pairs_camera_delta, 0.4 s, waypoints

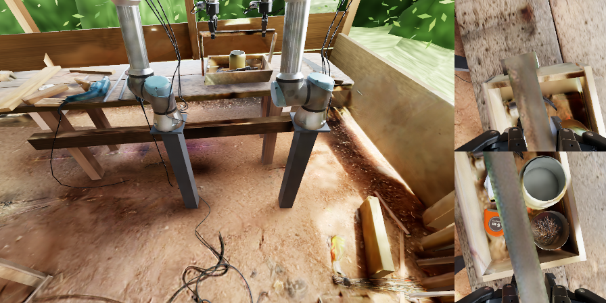R 228 -732 1240, 7 69 72, 17 -72 67, 35. L -83 -707 1219, 0 72 70, 17 -69 70, 34. Camera 1397, -4 -72 -69

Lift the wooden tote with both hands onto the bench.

R: position x=-1 y=+1 z=+3 rotation rx=+0.1 ry=+0.2 rz=+0.4 grip=-35 | L: position x=-1 y=+4 z=+3 rotation rx=+0.4 ry=-0.1 rz=+0.1 grip=-34
